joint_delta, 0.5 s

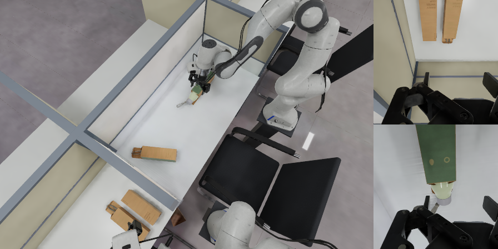R joints -57 29 69 -136 -30 147 -46, 495 -220 113, 2 21 -98, -98 19 2, 87. L joints 6 -52 26 -152 8 128 25, 355 587 397, 47 0 -88, 4 100 2, 88. Camera 223 363 1166, 19 -31 -93, -86 -52 0

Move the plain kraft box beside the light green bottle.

R676459410521498545698501
